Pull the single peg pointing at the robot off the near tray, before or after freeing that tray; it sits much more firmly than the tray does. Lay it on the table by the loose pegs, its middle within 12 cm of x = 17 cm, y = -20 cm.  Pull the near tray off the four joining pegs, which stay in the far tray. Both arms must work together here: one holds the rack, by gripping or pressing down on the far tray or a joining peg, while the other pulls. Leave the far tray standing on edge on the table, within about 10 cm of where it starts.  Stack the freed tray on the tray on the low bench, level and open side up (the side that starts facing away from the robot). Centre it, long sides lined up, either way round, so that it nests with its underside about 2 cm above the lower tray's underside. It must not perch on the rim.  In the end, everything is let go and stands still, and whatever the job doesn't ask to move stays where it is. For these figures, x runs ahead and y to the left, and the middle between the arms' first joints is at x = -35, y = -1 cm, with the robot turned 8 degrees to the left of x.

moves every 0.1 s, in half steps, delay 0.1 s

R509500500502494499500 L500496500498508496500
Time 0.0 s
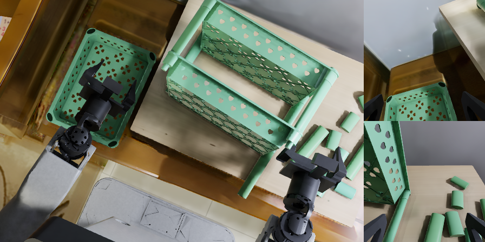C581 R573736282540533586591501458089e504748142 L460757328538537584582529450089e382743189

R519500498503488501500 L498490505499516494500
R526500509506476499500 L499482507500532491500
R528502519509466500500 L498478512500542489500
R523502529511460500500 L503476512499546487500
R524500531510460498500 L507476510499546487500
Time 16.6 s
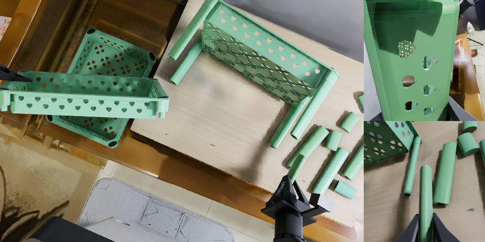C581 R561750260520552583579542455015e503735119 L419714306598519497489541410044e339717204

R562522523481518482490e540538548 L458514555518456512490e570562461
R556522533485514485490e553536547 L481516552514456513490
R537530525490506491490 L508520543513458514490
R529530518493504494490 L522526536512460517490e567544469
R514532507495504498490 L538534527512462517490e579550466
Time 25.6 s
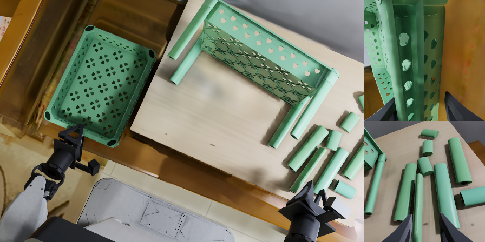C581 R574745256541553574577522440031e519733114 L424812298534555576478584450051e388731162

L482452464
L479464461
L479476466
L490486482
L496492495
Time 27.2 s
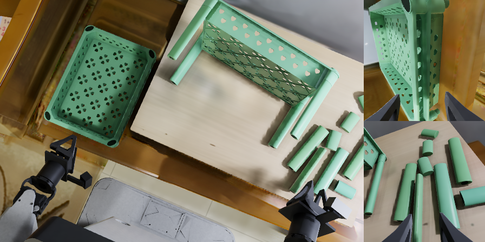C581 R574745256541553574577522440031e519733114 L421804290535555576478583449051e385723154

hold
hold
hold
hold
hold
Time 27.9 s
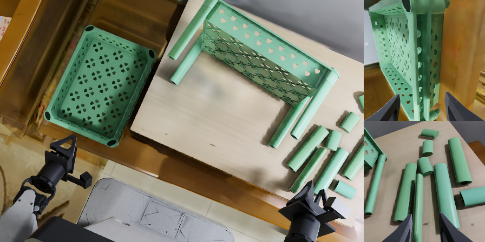C581 R574745256541553574577522440031e519733114 L421804290535555576478583449051e385723154

done
